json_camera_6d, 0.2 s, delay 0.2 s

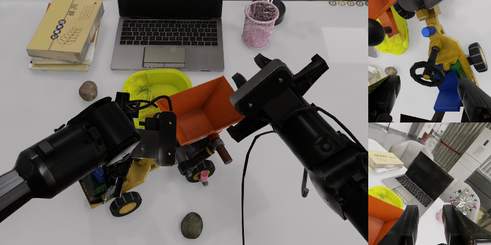R 103 -76 569, -38 -65 66, 74 -64 -21, 26. L -107 43 645, -8 15 99, -7 99 -15, 67. Camera 726, 0 -56 -83
{"right": {"position": [0.103, -0.076, 0.569], "rotation": [-0.562, -0.407, -0.720, 0.737, -0.642, -0.212], "gripper": 0.026}, "left": {"position": [-0.107, 0.043, 0.645], "rotation": [0.995, 0.079, 0.067, -0.069, 0.986, -0.151], "gripper": 0.067}}

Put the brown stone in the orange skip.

{"right": {"position": [0.083, -0.062, 0.588], "rotation": [-0.460, -0.606, -0.650, 0.805, -0.593, -0.016], "gripper": 0.068}, "left": {"position": [-0.108, 0.025, 0.627], "rotation": [0.993, -0.117, 0.033, 0.120, 0.987, -0.106], "gripper": 0.068}}
